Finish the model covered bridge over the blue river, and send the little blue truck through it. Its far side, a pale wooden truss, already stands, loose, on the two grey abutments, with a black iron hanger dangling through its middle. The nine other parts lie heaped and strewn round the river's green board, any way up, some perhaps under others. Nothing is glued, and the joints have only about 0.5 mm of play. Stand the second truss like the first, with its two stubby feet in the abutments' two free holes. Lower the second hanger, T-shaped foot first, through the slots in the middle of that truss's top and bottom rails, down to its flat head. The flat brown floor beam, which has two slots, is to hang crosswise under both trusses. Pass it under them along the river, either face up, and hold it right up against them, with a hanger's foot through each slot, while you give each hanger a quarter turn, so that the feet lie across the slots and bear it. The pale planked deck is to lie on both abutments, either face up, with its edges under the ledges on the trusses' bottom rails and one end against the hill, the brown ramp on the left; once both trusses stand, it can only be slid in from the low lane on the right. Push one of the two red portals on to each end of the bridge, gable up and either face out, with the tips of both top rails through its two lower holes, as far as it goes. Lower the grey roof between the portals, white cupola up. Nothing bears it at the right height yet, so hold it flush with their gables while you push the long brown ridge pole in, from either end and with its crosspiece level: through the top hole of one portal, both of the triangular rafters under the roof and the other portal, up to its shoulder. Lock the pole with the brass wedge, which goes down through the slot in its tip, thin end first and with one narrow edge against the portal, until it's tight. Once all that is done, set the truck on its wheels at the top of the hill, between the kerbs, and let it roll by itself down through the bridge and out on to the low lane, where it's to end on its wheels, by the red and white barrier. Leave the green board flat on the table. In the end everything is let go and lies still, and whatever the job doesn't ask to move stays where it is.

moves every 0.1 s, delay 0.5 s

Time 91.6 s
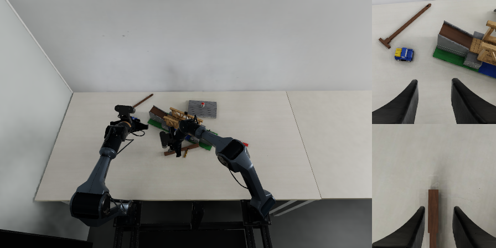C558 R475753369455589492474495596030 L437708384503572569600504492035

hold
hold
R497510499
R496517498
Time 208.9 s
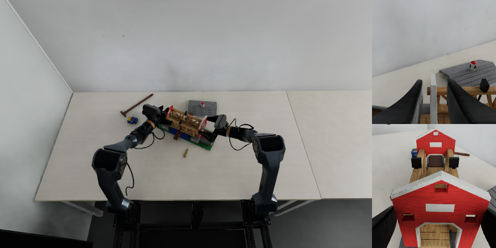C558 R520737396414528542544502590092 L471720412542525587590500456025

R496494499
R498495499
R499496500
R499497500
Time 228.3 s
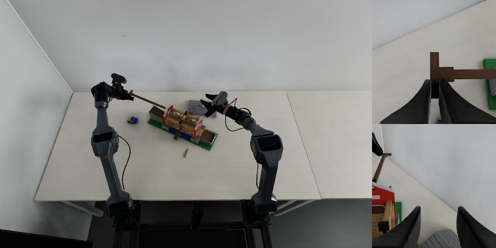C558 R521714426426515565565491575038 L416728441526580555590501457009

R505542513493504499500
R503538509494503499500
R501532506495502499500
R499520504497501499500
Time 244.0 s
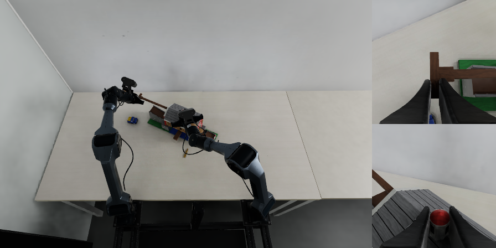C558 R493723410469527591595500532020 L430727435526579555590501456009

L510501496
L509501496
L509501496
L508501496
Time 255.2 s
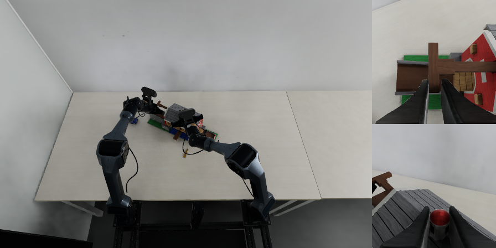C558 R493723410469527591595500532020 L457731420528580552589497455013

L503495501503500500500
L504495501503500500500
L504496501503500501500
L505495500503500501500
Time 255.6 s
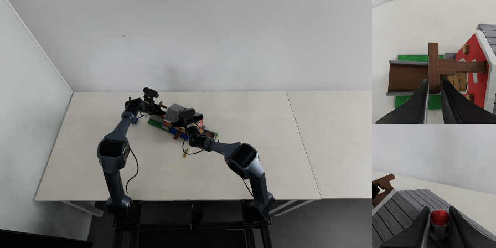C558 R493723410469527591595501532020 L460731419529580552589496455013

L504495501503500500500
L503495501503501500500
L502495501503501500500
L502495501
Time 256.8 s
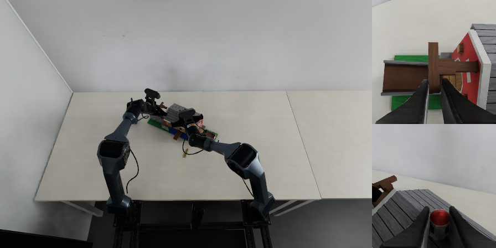C558 R493723410469527591595501532020 L461731418529580552589497455013

L498500501
L498501501
L498501501
hold
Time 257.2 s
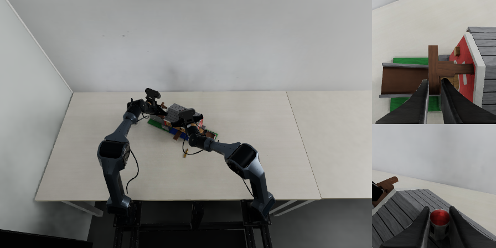C558 R493723410469527591595501532020 L462730418530579553589497455013

hold
R500500500500500500519 L499501500500499501495
R500500500500500500519 L499501500500500501495
R500500500500500500514 L499501500500500501495
L500501500500500501495
L500501500500500500495
L500501500500500500508
hold
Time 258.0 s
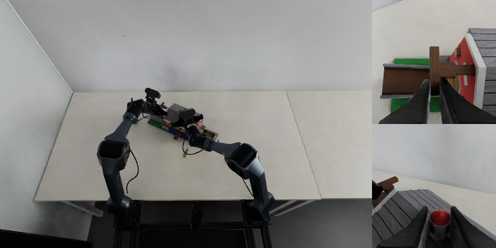C558 R493723410469527591595501532030 L462730419530579554589497455010

hold
hold
hold
hold
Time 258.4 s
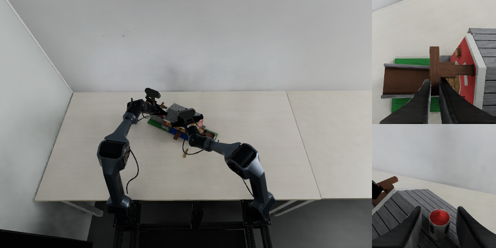C558 R493723410469527591595501532037 L462730419529579554589498455010

R501495497
R502491494
R503487491
R504484488
R507483484
R510482482
R520490478498504502500
R528497475496508502500
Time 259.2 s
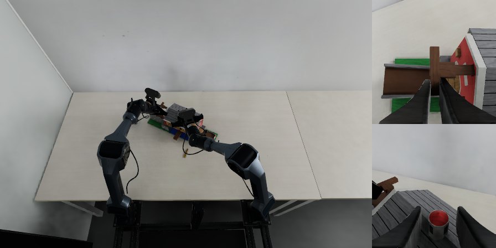C558 R493722410469527591595500532037 L462730419529579554589498455010

R525501480497508502500
R529505483498509502462
R533509483499510502462
R537512482498512503478
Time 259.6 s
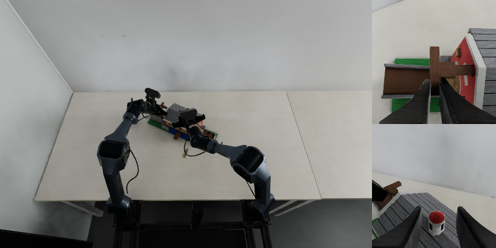C558 R495716405470527591595500532037 L462730419529579554589498455010

R537514483498512503500
R533514485499511502500
R528513488499510501500
R520508492500507501500
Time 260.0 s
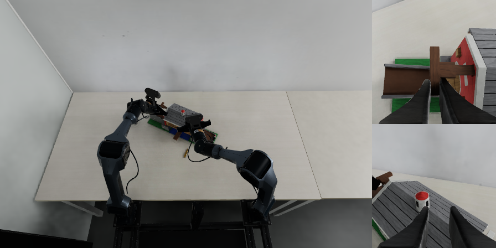C558 R503718398476530592597502524012 L462730419529579554589498455010

R514508495500506500500
R510509497499505500500
R508511498499504499500
R508514499498504499500
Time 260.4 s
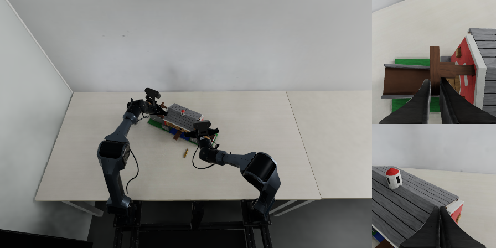C558 R514723393486532594599502514000 L462730419529579554589498455010

R507514499499503499500
R506510499499503499500
R503508500
R500506501
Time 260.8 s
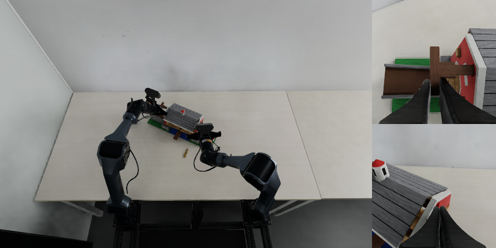C558 R517726391491533594600502509000 L462730419529579554589498455010

R498506503
R498503503
R500500503
R501499502
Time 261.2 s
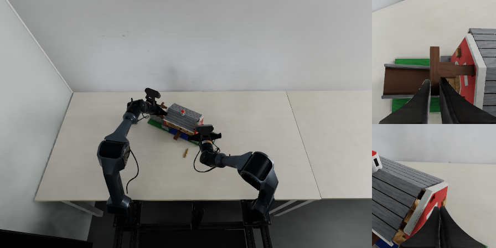C558 R518729391493534594600501507000 L462730419529579554589498455010

R502499501
R502499501
R502499501
hold
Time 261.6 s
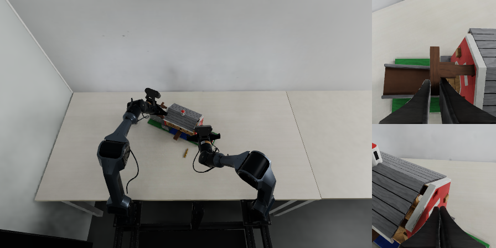C558 R518731392493535593600500507000 L462730419529579554589498455010

hold
hold
hold
R498500501499500499500
R496500502
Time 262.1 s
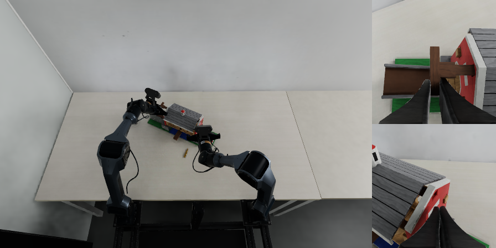C558 R518731392494535594600500506000 L462730419529579554589498455010

R495501502
R495502501
R495502501
R495501501
R496501501
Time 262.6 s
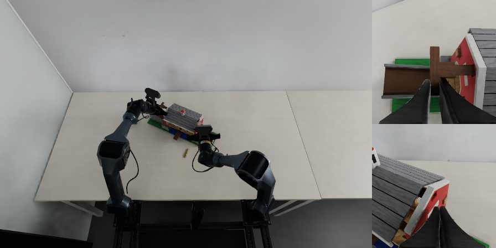C558 R518731392495534594600501505000 L462730419529579554589498455010

R496501501
R496502501
R496502501
R496502500
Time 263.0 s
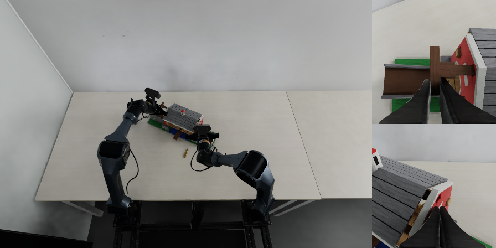C558 R516731393496534594600501504000 L462730419529579554589498455010

R497501499
R497501499
R497502499
R497501499
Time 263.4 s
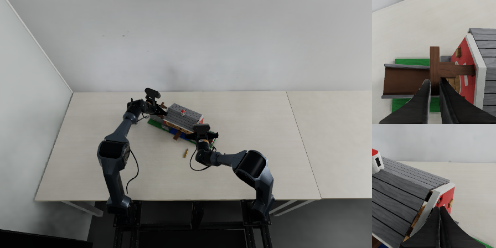C558 R516730393496534594600501504000 L462730419529579554589498455010

R498501499
R498501499
hold
hold
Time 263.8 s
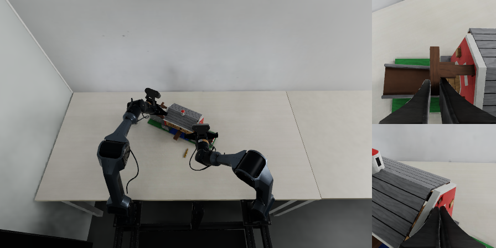C558 R515731394496535594600501504000 L462730419529579554589498455010

hold
hold
hold
L500500500500500500514
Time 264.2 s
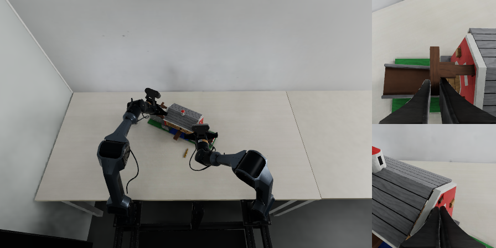C558 R515731393496535594600500505000 L462730419529579554589498455010

hold
L500499500500500500496
L500499500500500500495
L500499500500500500495
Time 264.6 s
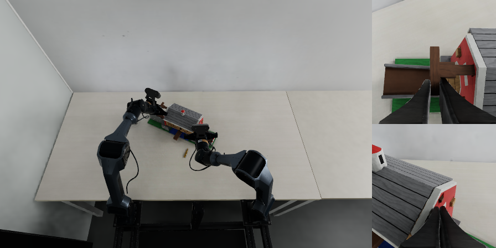C558 R515731393495535593600500505000 L462730419529579554589498455010

hold
hold
hold
hold
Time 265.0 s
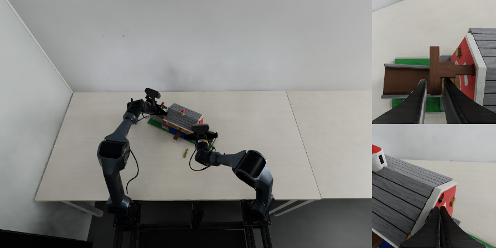C558 R515731393495535593600500505000 L462730419529579554589498455017

hold
L502499499
L505500498
L506499497
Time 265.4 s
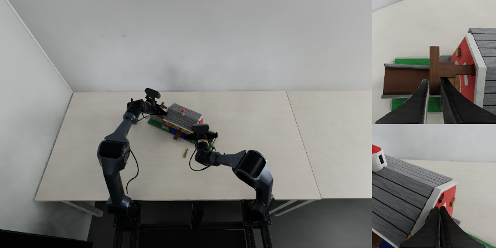C558 R515731393495535593600500505000 L462730419529579554589498455014

L507499497
L507499496
L508499496
L508499496
L506498497
L504498497
L504498498
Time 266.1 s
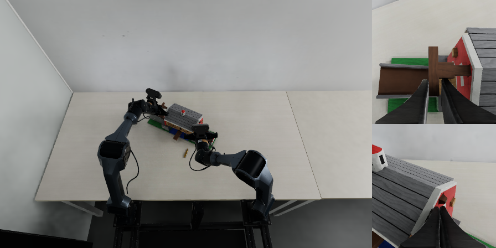C558 R515731393495535593600500505000 L463730418529579553589497455014

L504498498
L504498498
L504498498
L502498498
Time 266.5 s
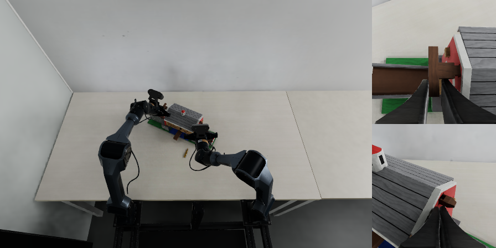C558 R515731393495535593600500505000 L466731417530579553589497455014

L501497499
L501498499
L501498499
L501497499
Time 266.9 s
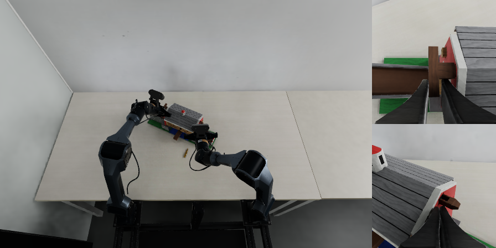C558 R515731393495535593600500505000 L467731416529579553589497455014

L501498499
L502498499
L502498500
L501498500
L501498500
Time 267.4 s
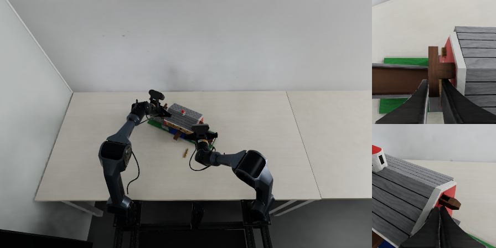C558 R515731393495535593600500505000 L467731416529579553589497455014

L501498500
L501498500
hold
hold
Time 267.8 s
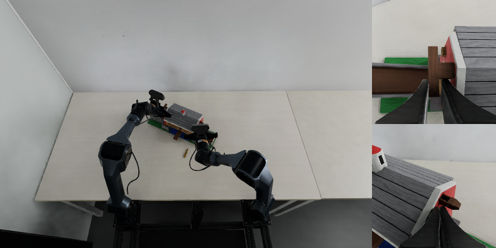C558 R515731393495535593600500505000 L467731416529579554589498455014

hold
L499499501
L496500503
L496500503
L496499502
L497500502
L497500502
L496500502
L497500502
L497499502
L497500502
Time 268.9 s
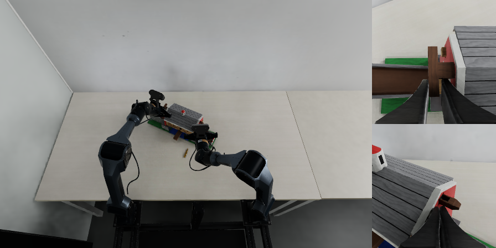C558 R515731393495535593600500505000 L467731416529579554589499454014

L497500502
L497500502
L498501501
hold
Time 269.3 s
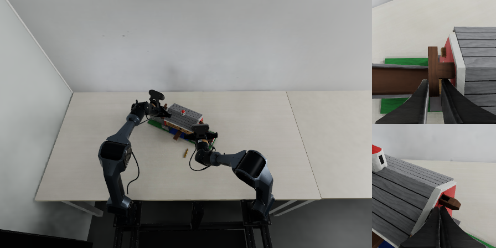C558 R515731393495535593600500505000 L466731416529579554589498455014

hold
hold
hold
hold
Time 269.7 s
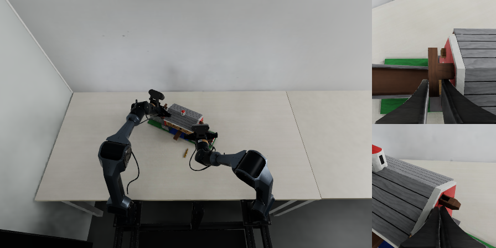C558 R515731393495535593600500505000 L467730416529579554589498455014

R506500498 L499495499
R511500496 L498490497
R509495497499497504500 L497484495
R505489501498494508500 L496479493
R496479506497488512530 L502479485499498501500
R488471509495483513530 L508482477497497502500
R490466506493479511520 L519496464495495504514
R495462503491478508500 L528511454493493505514
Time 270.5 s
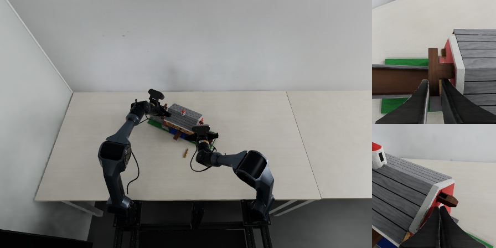C558 R516731392494535593600499506000 L466729416530579553589497455014

R511464497489481501500 L533525445493492505508
R525468492488484495500 L534529444494491505500
R538477487488490490500 L533531444497493504500
R534487489492495491500 L521520464500495502500
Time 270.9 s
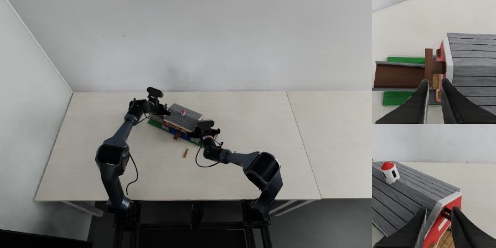C558 R514724394476538589597512520028 L467722412528579554590497457017

R546491488491500487500 L520521465501496502500
R556492488490504485500 L522525460502498502500
R562490486490507484500 L526533449501499502500
R556491487492509486500 L524533449
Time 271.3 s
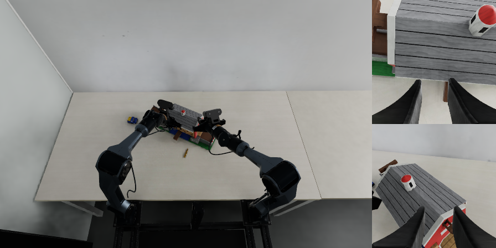C558 R516714393459546578591519537030 L477728396521585548593498464027

R549492488493509488500 L521530453501502500500
R539493491495508492500 L516525463
R531493493497507494500 L513521470501503499500
R518494497499505497500 L508519483
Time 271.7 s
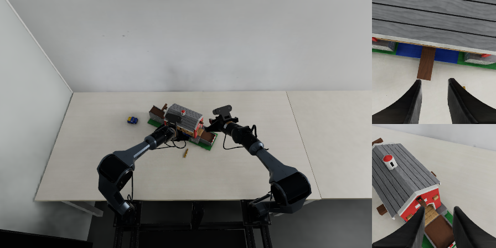C558 R530711389463560570591510540030 L486736383515586548595500470027

R509494500500503500500 L504519491
R504495501 L501515496
R502495502 L500511497
R501495502 L499507497
